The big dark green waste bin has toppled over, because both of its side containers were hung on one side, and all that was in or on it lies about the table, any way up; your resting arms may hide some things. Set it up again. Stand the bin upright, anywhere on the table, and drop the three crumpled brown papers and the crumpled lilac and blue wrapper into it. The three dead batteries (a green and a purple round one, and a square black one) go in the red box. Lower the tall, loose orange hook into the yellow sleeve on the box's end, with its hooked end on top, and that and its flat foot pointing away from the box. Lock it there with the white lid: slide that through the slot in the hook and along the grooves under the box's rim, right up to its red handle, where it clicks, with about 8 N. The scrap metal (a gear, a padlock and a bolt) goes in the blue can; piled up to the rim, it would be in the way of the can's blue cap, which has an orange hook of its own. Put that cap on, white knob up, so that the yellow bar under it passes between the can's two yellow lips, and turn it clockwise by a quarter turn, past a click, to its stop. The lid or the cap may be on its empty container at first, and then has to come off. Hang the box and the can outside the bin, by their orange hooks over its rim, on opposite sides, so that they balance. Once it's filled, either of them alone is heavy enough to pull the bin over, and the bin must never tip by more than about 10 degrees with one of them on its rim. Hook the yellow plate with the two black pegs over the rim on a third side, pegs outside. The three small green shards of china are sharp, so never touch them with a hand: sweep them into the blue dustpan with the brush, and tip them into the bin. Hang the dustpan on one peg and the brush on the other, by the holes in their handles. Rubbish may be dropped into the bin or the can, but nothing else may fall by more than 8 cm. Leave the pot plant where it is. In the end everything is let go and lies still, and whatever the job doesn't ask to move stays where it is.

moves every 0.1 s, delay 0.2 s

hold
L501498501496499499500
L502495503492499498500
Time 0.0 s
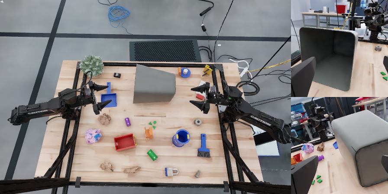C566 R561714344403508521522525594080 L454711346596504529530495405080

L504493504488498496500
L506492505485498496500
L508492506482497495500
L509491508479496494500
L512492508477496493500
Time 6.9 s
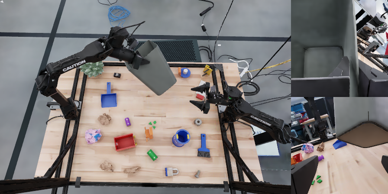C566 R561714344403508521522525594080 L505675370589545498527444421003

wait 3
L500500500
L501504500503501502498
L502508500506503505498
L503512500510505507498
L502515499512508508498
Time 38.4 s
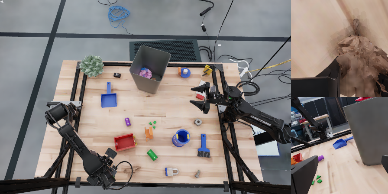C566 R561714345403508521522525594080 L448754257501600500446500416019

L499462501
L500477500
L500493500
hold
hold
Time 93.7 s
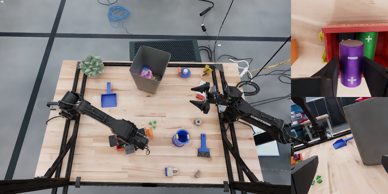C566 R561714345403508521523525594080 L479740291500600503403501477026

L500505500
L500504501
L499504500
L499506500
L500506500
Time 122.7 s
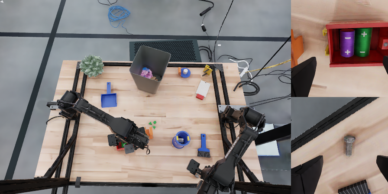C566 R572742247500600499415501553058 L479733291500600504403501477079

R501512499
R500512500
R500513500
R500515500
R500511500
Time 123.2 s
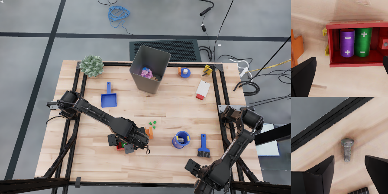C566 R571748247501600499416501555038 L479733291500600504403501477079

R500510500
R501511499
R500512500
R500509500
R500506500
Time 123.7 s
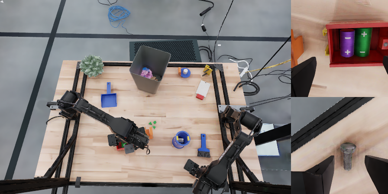C566 R571754247501600499416501555038 L479733291500600504403501477079

R500504500
R501502499500500500462
R501501500500499500463
R501500500500499500476
R500500500500500500490
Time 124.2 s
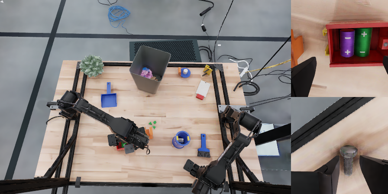C566 R571756247501600499416501555018 L479733291500600504403501477079

R500500500500500500490
R500500499500500500490
R501479500
R500459501
R500447501
R500449501
R501448500
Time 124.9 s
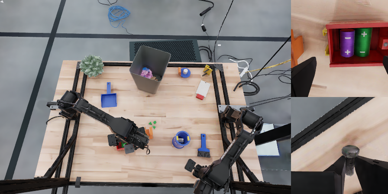C566 R571746247501600500416501555011 L479733291500600504403501477079

R501448501
R501449502
R501448501
R500469501
R500490500
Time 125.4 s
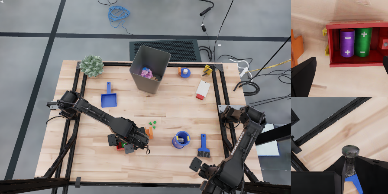C566 R571720247501600499416501555011 L479733291500600504403501477079

hold
hold
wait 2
R499500502500501501490
R496501504500503504490
R490502509500508508490
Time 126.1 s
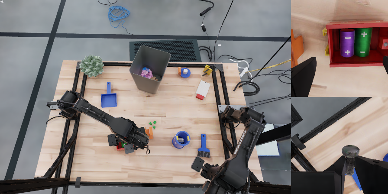C566 R571715247501600499416501555012 L479733291500600504403501477079

R485503513500512512490
R482504518500515515490
R479504522498518518490
R478504526497521520490
R479504530495524521490
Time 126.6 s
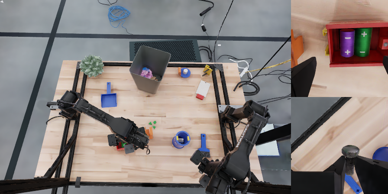C566 R565716253483598501428487568012 L479733291500600504403501477079

R480504534494525523490
R482502537492526524490
R484502539491526524490
R488502540489525524490
R491502540489524523490
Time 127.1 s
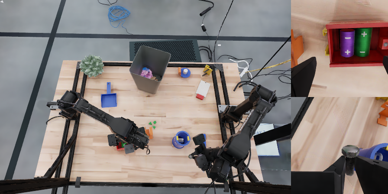C566 R555718269447584507470474592012 L479733291500600504403501477079

R494501540488522522490
R498501537488520520490
R500502533490518518490
R501501527491514515490
R502501521493510511490
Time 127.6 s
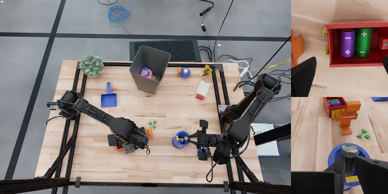C566 R552719289423561518515490598012 L479733291500600504403501477079

R501501513496506506490
R500500506499502502490
hold
hold
hold
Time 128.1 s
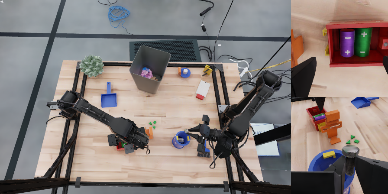C566 R553719296418551523528501596012 L479733291500600504403501477079

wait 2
R498503497
R493506491500500502490
R491508490
R494504495
R498501499
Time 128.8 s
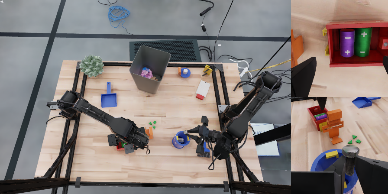C566 R551720294417551523528501596012 L479733291500600504403501477079

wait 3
R500501500
R501504500501501499490
R501505500
R500504499
R500504500
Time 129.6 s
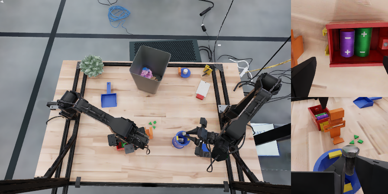C566 R550722293417550524528500596012 L479733291500600504403501477079

R500504500
R500504500
R500504500
R501503500
hold
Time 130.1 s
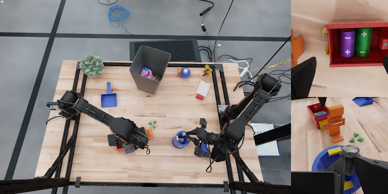C566 R550724293417551525529500596012 L479733291500600504403501477079

hold
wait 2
R500500500500500500518
R499500500499500500518
R500500500500500500515
hold
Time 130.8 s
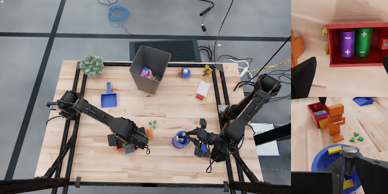C566 R550724293417550525528500596020 L479733291500600504403501477079

hold
hold
hold
R509479498499500500540
R519459496500500499540
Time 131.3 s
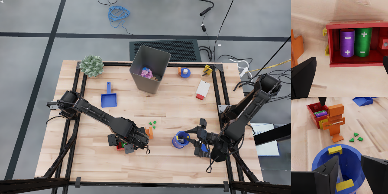C566 R550724293417550525528500596028 L479733291500600504403501477079

R515468497500500499540
R506490500500500500520
R500500500500500500508
hold
hold
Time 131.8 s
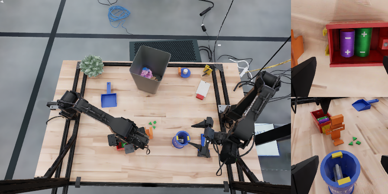C566 R555714292417551524529501596079 L479733291500600504403501477079

hold
hold
R499500503499502500500
R495500511496506499500
R491500522492513498500
R488500533488519498500
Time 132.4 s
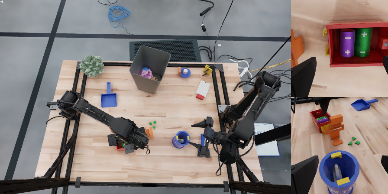C566 R555714293418551526530501595079 L479733291500600504403501477079

R488500543485525498500
R490499550483530499500
R494498556481534500500
R499498560480537502500
R504498560480538503500
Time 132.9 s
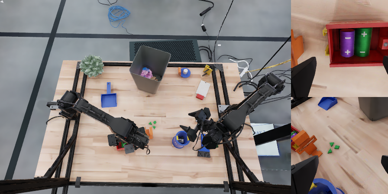C566 R550714313434561543566520572079 L479733291500600504403501477079

R510498559481538504500
R515496554482537505500
R519496548484535506500
R520496540486532506500
R518497532488527505500
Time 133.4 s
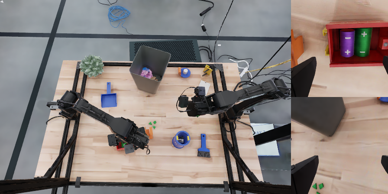C566 R554713341463574556592540508079 L479733291500600504403501477079

R514498523491520504500
R509498514495512503500
R504499504498505501500
hold
hold
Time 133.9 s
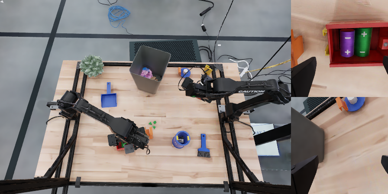C566 R562712353478581555584544468079 L479733291500600504403501477079

hold
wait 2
R499501503499502500500
R496503509496507500500
R493507519491515500500
R491512529486522500500
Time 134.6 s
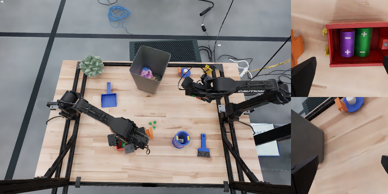C566 R562712354480582554583543466079 L479733291500600504403501477079

R491516539483529501500
R492520547481533502500
R497525554480536503500
R503528560479538505500
R509530560480538505500
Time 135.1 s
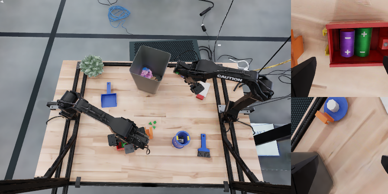C566 R558720372500593536556530422079 L479733291500600504403501477079

R514530556483535506500
R517527548486530505500
R516521537489523505500
R511513522493513503500
R504505508497505502500
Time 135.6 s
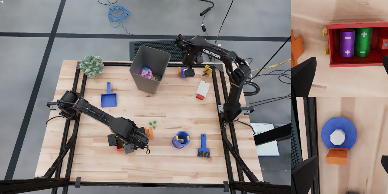C566 R564734399503600505499505400079 L479733291500600504403501477079

hold
hold
hold
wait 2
R501504501501494499473
R503508502501488499473
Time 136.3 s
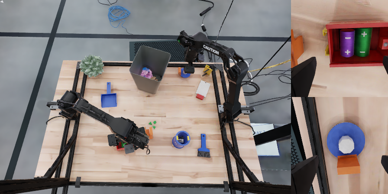C566 R566737402502600500490500400079 L479733291500600504403501477079

R502512502501491500483
R501514501
R500512501
R500513500
R500514500
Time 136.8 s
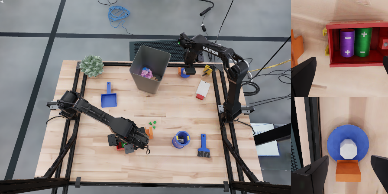C566 R567741403502600501501501400053 L479733291500600504403501477079

R500516500
R500510501
R500509500
R500511501
R500512501
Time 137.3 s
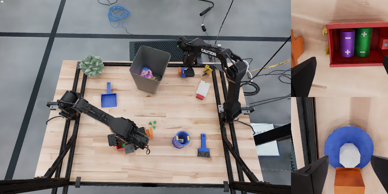C566 R567747403502600501501501400053 L479733291500600504403501477079

R500509501
R500506500
R500504500
R500502500500500500460
R500501500500500500460
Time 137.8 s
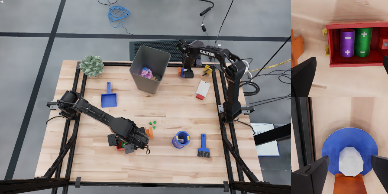C566 R567751403502600501501501400053 L479733291500600504403501477079

R500500500499500500460
R500500500500500500475
R501500500500500500475
R500500500500500500475
R500478500
